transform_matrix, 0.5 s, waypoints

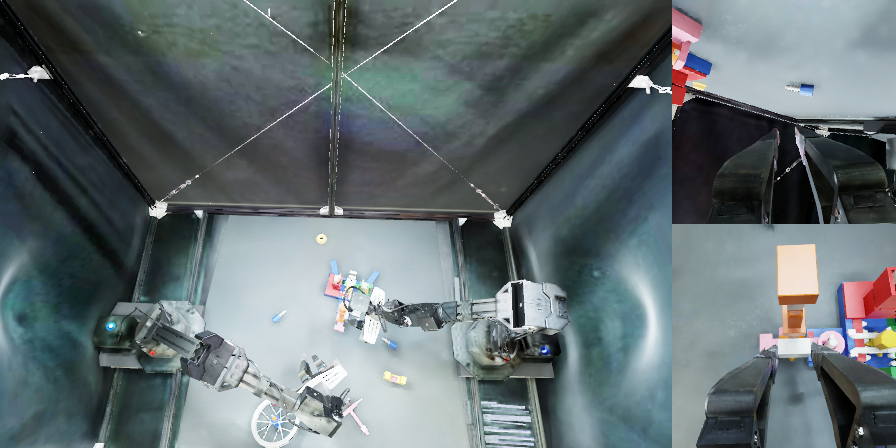R 62 -58 80, 15 70 -70, 97 -23 -2, 23. L -54 54 101, 73 30 -61, -54 80 -25, 13. Camera -202 5 1269, 43 -2 -90, 2 -100 3
right matrix: 0.179 0.972 0.150 0.062 0.677 -0.232 0.698 -0.058 0.714 -0.024 -0.700 0.080; gripper: 0.023
left matrix: -0.418 -0.542 0.729 -0.054 -0.514 0.803 0.303 0.054 -0.749 -0.248 -0.614 0.101; gripper: 0.013

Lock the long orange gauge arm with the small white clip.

right matrix: 0.166 0.973 0.159 0.063 0.672 -0.229 0.704 -0.060 0.721 -0.010 -0.692 0.073; gripper: 0.000
left matrix: -0.417 -0.542 0.729 -0.054 -0.514 0.803 0.303 0.054 -0.750 -0.248 -0.613 0.101
